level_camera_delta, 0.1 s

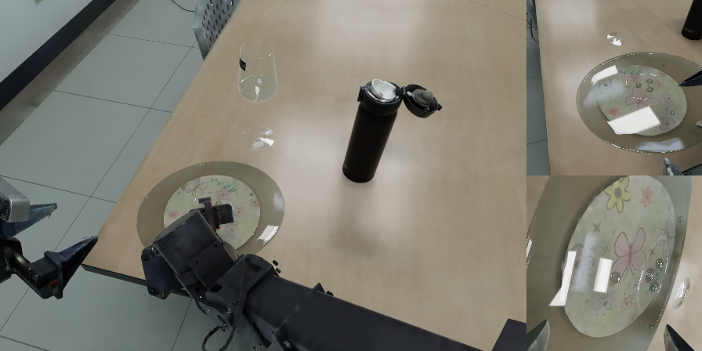R -75 532 286, -15 70 70, -13 -71 69, 69. L -267 438 259, 53 39 75, 82 0 -58, 86. Camera 593, 0 78 62, 100 0 0

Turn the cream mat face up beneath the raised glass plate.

R512524468491498495499 L500500500500500500501
